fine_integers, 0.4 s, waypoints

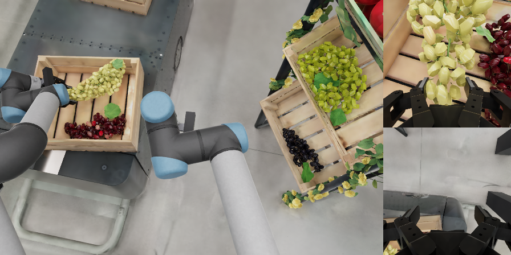R 465 84 839, 5 -4 -100, -100 -8 -4, 85. L 661 574 578, 28 -52 -81, -88 -47 0, 53. Camera 168 -42 1788, 35 7 -93, 20 -98 0
46497,8430,83946,-23113,21249,-1040,8489,66139,57376,57844,23298,-13928,7592,5347

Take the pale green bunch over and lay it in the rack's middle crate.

46510,8430,83959,-23116,21250,-1030,8489,66043,57620,61821,22598,-13458,8642,1355
